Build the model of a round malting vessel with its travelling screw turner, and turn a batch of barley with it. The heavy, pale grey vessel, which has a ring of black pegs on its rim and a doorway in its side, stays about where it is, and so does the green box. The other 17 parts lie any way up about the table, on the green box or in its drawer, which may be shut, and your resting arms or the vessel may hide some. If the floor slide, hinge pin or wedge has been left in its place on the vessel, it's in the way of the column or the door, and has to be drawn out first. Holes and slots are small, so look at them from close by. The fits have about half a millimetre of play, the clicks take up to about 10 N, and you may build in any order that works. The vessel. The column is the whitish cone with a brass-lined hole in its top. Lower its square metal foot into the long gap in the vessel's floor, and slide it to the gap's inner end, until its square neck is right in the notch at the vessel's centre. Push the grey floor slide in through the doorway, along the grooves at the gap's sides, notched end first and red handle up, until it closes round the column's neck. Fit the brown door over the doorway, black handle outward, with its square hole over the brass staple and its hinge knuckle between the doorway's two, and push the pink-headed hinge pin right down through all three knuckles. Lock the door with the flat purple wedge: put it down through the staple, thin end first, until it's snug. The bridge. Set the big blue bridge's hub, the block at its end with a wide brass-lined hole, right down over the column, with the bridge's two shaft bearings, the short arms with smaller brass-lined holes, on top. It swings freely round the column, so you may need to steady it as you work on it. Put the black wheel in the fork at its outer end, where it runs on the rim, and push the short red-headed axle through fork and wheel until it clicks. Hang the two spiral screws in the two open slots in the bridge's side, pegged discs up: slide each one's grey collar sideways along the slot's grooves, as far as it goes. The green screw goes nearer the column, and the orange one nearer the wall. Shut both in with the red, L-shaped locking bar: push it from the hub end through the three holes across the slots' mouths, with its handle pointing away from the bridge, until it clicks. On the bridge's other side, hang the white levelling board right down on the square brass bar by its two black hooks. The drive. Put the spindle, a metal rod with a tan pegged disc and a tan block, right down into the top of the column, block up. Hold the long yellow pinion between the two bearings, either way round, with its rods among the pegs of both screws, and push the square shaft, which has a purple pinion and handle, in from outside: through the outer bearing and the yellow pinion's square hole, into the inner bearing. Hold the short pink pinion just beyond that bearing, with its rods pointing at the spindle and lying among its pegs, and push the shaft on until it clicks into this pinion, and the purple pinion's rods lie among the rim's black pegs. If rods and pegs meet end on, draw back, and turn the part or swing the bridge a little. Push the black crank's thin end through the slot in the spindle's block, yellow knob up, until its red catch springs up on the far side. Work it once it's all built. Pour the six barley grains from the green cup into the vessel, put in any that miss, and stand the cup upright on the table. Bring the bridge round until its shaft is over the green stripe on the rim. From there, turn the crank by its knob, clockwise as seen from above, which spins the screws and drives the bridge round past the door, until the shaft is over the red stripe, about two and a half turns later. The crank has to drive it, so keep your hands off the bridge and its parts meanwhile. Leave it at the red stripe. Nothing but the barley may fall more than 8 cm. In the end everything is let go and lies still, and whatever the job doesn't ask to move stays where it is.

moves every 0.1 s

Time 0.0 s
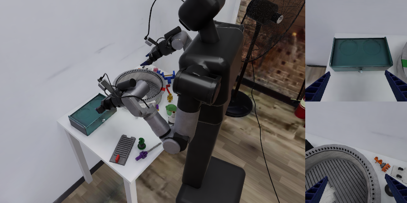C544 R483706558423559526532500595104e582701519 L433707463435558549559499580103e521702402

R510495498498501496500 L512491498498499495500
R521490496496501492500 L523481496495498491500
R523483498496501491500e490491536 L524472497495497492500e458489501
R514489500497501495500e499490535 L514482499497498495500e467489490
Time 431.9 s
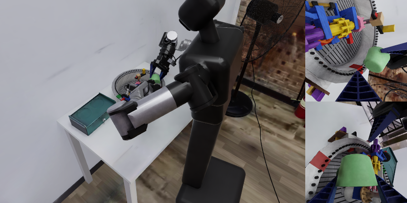C544 R501723527464550421432428485066e587686552 L494721506499558581523421557000e470657390

R496499501490505494490
R496499500491504495490
R497499500492504495490e496496505
R496498501492503496490e497494507
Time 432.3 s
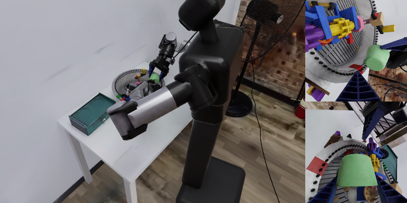C544 R500723528463541417425434501066e585685552 L494721506499558581523421557000e470657390

R498500502493503495490
R497499502493504495490
R497499501493503496490
R497499500493503496490
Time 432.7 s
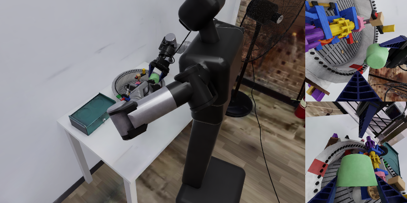C544 R500724529462536415420441511066e584684554 L494721506499558581523421557000e470657390

R497498500492504495490
R497498500492503495490
R497498501493503496490e497495505
R497498500493504496490e499495506
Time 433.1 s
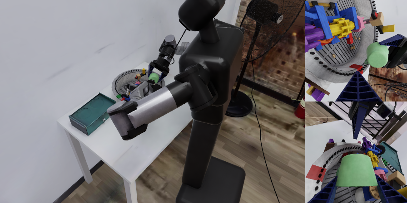C544 R499723529460529413417449521066e582684554 L494721506499558581523421557000e470657390

R499501502493504495490
R498500502493503495490
R497498500496502498490
R497497498
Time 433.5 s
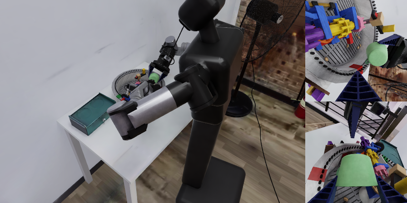C544 R499724530458526413415455527066e582683555 L494721506499558581523421557000e470657390

R498498498
R497498499
R497498499
R497498499
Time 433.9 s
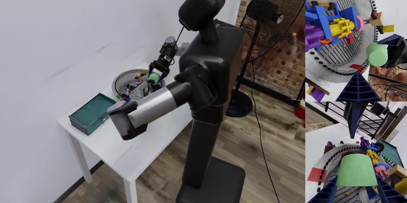C544 R499724530458525413415455528066e582683554 L494721506499558581523421557000e470657390

R498498500
R499498500
hold
hold
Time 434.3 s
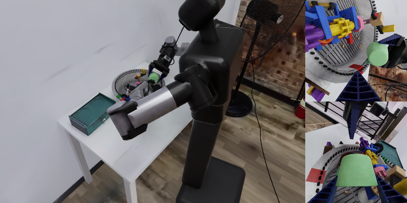C544 R499723530458525413415455528066e582683554 L494721506499558581523421557000e470657390

hold
hold
hold
hold
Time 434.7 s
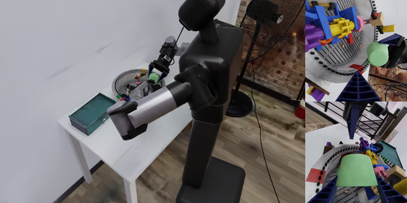C544 R499723530458525413415454528066e582683554 L494721506499558581523421557000e470657390

hold
hold
hold
hold
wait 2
